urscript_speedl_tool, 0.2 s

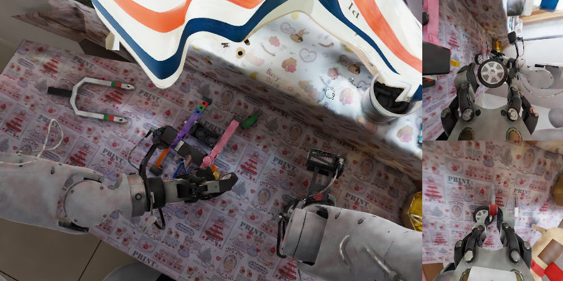R 221 965 91, 21 92 33, 95 -11 -30, 15. L 16 870 120, 93 31 18, 34 -93 -14, 64. Camera 1030, 0 97 23, 100 0 0

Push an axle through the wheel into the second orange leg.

speedl(in_tool([-0.035, -0.072, -0.066, 0.50, 0.21, -0.44]), a=5) # right
rq_move(255) # right
speedl(in_tool([0.000, 0.000, 0.000, 0.00, 0.00, 0.00]), a=5) # left
rq_move(205) # left
